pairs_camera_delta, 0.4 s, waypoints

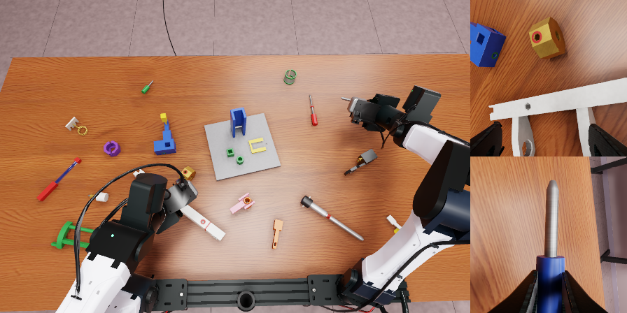R 389 -160 833, -24 -50 83, 19 -86 -47, 16. L -176 101 691, 0 -19 98, 56 82 16, 59. Camera 795, 1 -37 -93

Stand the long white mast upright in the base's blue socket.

R: position x=-135 y=-10 z=-19 rotation rx=+17.9 ry=-4.9 rz=-16.7 grip=-16 | L: position x=+19 y=+3 z=+11 rotation rx=-16.2 ry=-8.9 rz=+37.1 grip=-1
